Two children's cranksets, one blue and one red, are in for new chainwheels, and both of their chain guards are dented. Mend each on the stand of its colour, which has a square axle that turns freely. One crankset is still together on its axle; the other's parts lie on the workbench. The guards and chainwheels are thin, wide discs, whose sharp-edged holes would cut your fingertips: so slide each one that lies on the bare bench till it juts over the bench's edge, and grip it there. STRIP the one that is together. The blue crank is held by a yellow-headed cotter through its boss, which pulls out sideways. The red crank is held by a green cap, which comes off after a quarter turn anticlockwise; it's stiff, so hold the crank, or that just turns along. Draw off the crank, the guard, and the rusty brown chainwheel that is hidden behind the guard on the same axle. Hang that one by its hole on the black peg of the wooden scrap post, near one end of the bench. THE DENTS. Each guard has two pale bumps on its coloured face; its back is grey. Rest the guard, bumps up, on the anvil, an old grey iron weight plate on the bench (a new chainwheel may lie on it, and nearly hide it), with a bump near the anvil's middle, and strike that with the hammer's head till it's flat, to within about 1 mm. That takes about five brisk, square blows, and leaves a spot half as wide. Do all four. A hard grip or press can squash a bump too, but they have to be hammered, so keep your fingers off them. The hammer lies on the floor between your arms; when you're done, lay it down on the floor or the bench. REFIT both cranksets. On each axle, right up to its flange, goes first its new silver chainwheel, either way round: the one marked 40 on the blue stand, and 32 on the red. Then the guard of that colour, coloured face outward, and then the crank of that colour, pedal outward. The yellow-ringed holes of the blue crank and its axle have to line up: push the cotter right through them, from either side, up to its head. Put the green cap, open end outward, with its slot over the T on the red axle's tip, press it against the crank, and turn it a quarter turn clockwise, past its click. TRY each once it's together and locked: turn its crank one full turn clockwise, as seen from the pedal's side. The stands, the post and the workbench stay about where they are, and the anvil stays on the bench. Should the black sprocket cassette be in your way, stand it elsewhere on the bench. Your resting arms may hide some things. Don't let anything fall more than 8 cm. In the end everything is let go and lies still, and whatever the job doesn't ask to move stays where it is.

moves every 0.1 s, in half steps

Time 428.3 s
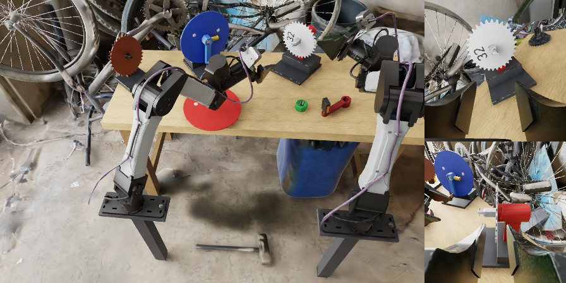C552 R580659474429478567569497573031 L538672465587473542550542424059

R504494498
R502492497
R501494498
hold
hold
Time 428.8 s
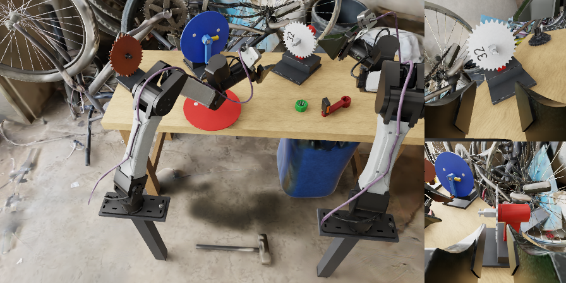C552 R580658473429478567569497572031 L538672465587473542550542424059

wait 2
R488498475495502507495 L494480501
R476494447489506512495 L486460502500498500500
R445492415483512524500 L481426499
R420482402480518535500 L476388493
R387492403474520543500 L468350490506498495500
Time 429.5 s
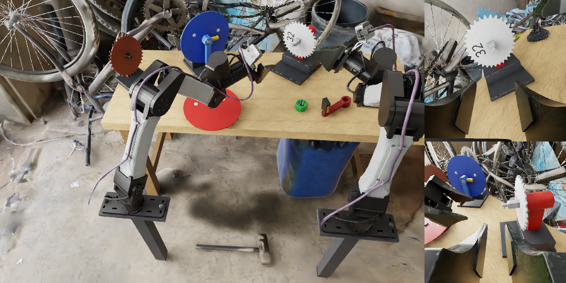C552 R571659457434478572571513569027 L538670465587478543548540422059

R373504413470522550500 L465332487509498491500
R379524425465526553500 L468356490507500493500
R388538433460530557500 L473394490
R397552437458534559500 L480438493
R402558438460536560500 L485462494
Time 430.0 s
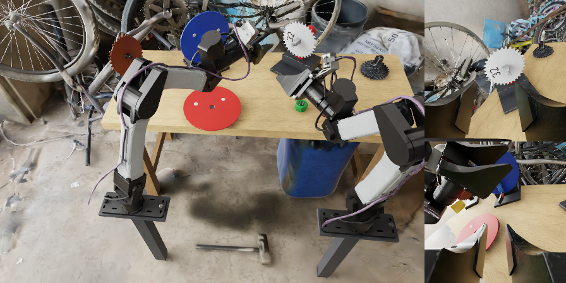C552 R540667435445480581565550557027 L534652464587475543550541424059

R409560435462538561500 L487466494
R416550436465540563500 L487456491
R416550438467542565500 L486452492506500495500
R417556437465542566500 L487452491506500495500
R417556434465542566500 L490458493506500495500
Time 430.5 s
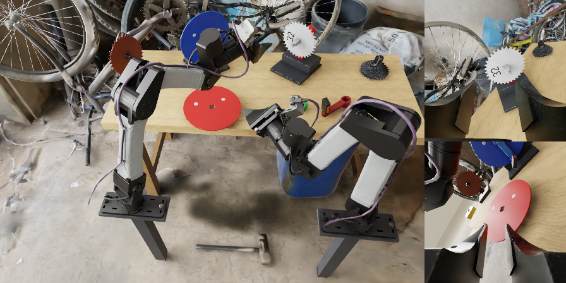C552 R515684416459491591552579531027 L533649464587475543550542424059

R414548434468544570500 L496476495
R407540444470544577500 L500496500
R400550447472542578500 L502510501
R415558479476540571500 L500510503
R427562507478536565500 L502510501
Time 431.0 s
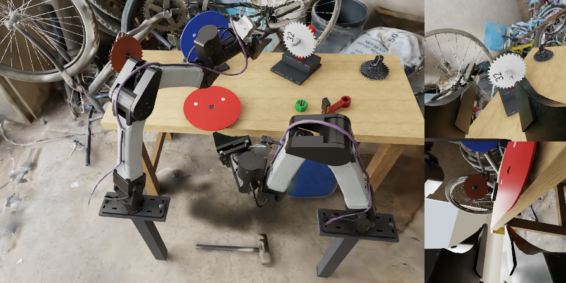C552 R491693403479495598518598509027 L533646463586473542550542425059

R457550533485530546500 L500510503
R477544540489522529500 L502510501
R491538537494512513500 L502510501
R496538541496508502500 L502510501
R495538528496504495500 L502510501
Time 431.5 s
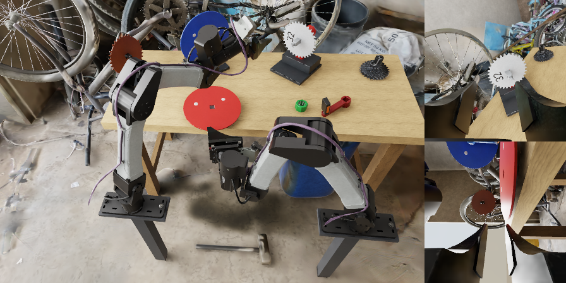C552 R488695410491497600498600503027 L533646463586473542550542425059

R490536515497500493500 L502510501
R485536504496498492500 L500510503
R484536501496498492500 L500508503
R484536501497498490500 L502508501
R484532501499498492500 L502508501
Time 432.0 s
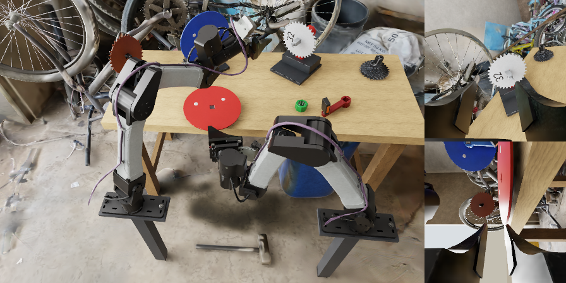C552 R488696412492498600499600502027 L533646463586473542550542425059

R488528499499498492500 L502508501
R494520498499498494500 L502508501
R496506499 L502508501
R496502499 L502508501
R496500499 L502508501
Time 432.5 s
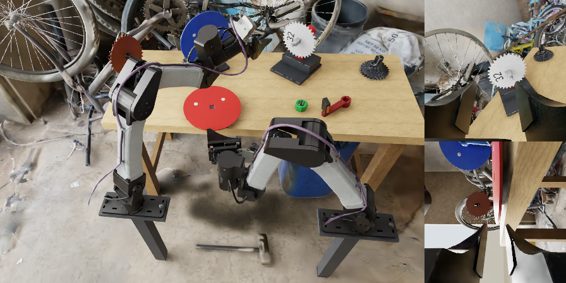C552 R487699412492498600501600502027 L533646463586473542550542425059

R497502498 L502508501
L502508501
L502508501
L502508501
L502508501
L502506501
L502508501
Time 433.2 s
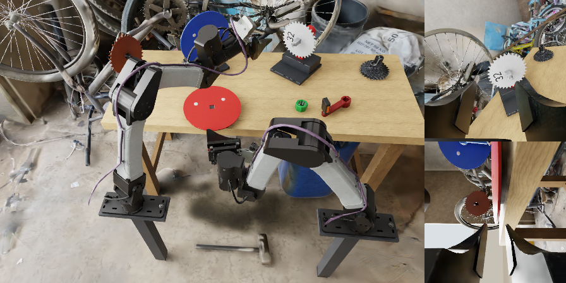C552 R487700412491499600501600502027 L533646463586473543550542425059

L502506501
L500504500
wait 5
R496504509500500497500
R492510521499498494500
R491504530498498496500
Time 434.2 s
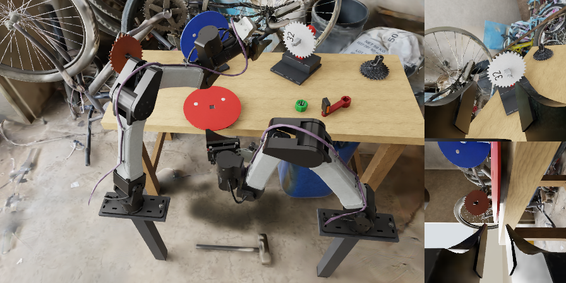C552 R486700413491498600502600502027 L533647464586473543550542424059

R493498537498498499500
R501494537500500500500
R505492535499502502500
R503496524
R501500516
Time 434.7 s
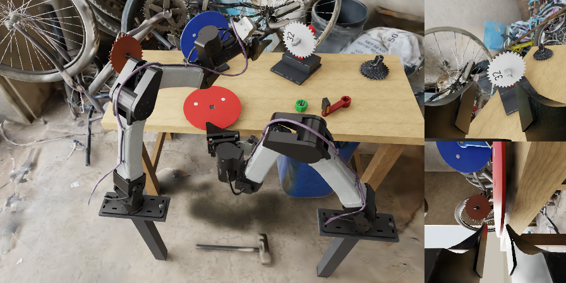C552 R487699419492498600501600502027 L533647464586473543550542424059

R498500506
R499500504
R499500504
R499500504
R499498504
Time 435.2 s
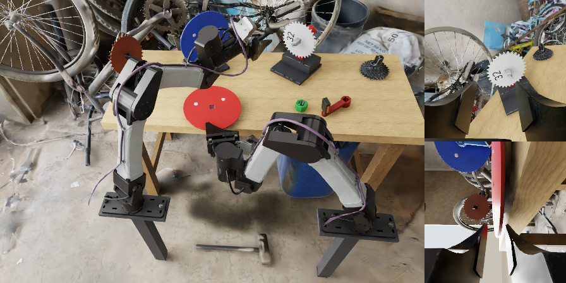C552 R486699419491499600502600501027 L533647464586473543550542424059

R501496506
R502496504
R502494501
R500494500
R500494500
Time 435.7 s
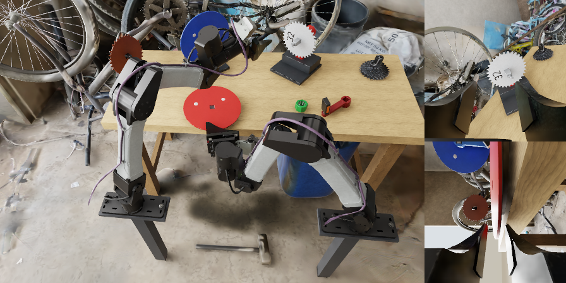C552 R486700419492499600502600501027 L533647464586473543550542424059

R500494500
R500494500
R500494500
R500494500
R500494500
R500494500
R500494500
R500494500
R500494500
R500494500
R500494500
R500494500
R500494500
R500496500502500501474
R500496500502500501474
R500494500502500501488
R501504498
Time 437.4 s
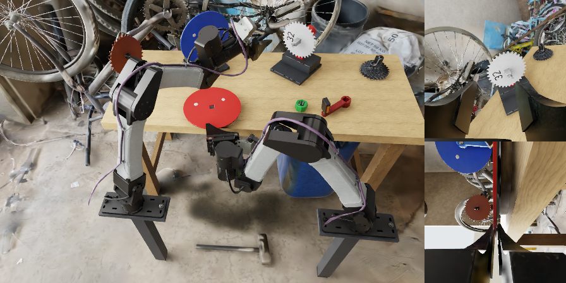C552 R486699419492499600500600501004 L533647464586473543550542424059

R501504498
R501504498
R501482498
R501460498
R503442500
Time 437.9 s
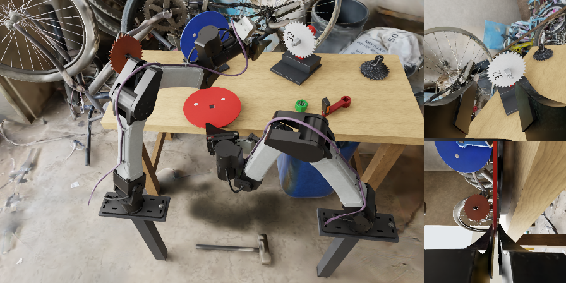C552 R486697419492499600502600501004 L533647464586473543550542424059

R503430500
R503448500
R501474498
R500494500
hold
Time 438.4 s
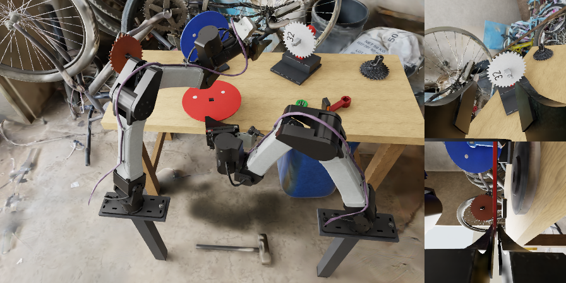C552 R486690419492499600502600501004 L533647464586473543550542424059

R500494500
R500492500
R500490500
R500490500
R500490500
R500492500
R500492500
R500494500
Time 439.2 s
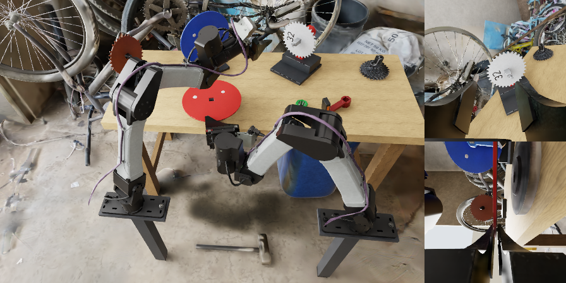C552 R486690419492499600502600501004 L533647464586473543550542424059

hold
hold
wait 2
R519482504506494502497
R540464509512488501497
R584462523516480494497
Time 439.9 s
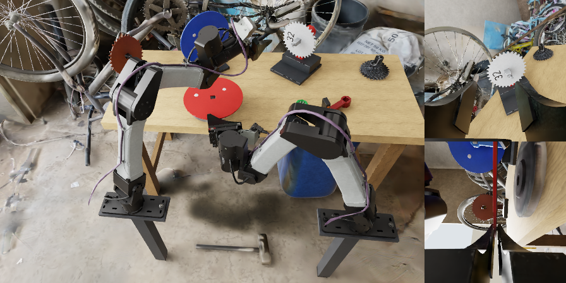C552 R490687421489497599504600503004 L533647464586473543550542424059

R615464538520476489497
R630464548518470481497
R626460550515462476497
R610454556515454472497
R594462561517446466497
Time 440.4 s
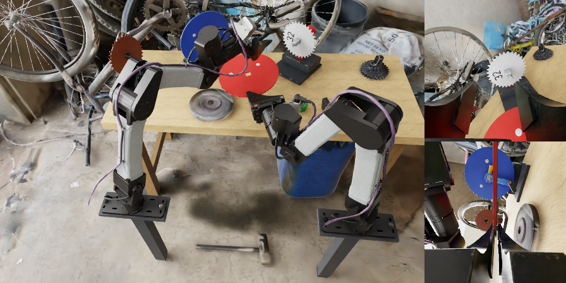C552 R523677437480490597515598513004 L533647464586473543550542424059

R572486568517442448497
R556512569516440433497
R534510566515442423497
R522490562522444420497
R523486551529450418497
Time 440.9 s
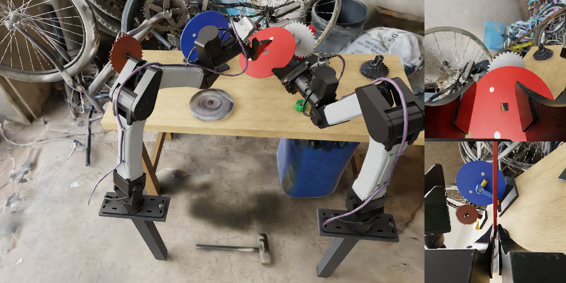C552 R542671456456494589546584529004 L533647464586474543550542424059

R534496541532454417497
R550508523537458421497
R560512508541460424497
R569526495545462426497
R573530490551464428497
